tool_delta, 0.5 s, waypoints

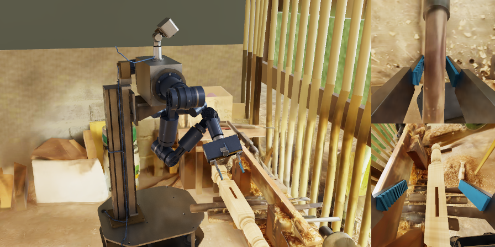R 198 710 1320, 30 65 -70, -95 24 -19, 91. L 208 892 2002, 36 93 3, 9 0 -100, 33. Base. Head -6 52. Camera 914, 0 34 94, 100 0 0

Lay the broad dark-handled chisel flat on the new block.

R500500500500500500499 L500499490500500500467 B500500500 E500499
